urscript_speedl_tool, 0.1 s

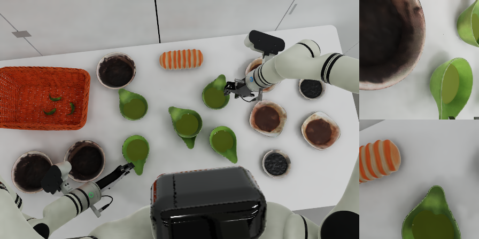R 159 939 286, -28 96 5, 95 29 -15, 28. L -150 940 59, 50 74 45, 55 -67 49, 24. Camera 1032, 0 98 21, 100 0 0

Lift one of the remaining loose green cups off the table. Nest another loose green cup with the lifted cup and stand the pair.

speedl(in_tool([-0.008, 0.032, 0.080, 0.00, 0.00, 0.00]), a=5) # right
rq_move(136) # right
speedl(in_tool([-0.004, -0.044, 0.055, 0.00, 0.00, 0.00]), a=5) # left
rq_move(153) # left
